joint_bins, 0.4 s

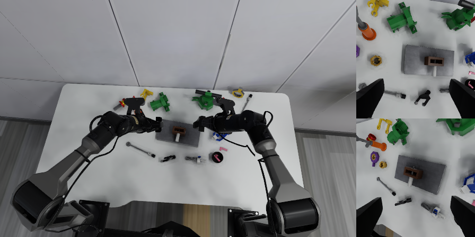R joints 12 92 -70 31 57 -6, 341 -138 203, 21 51 -84, 12 -86 -49, 100. L joints -30 93 -71 -7 46 -25, 340 87 197, 34 -29 -89, -7 -96 29, 100. Camera 58 -45 958, 38 3 -92, 5 -100 -1

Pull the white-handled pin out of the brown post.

125 132 128 103 140 76 255 75 158 133 208 106 36 124
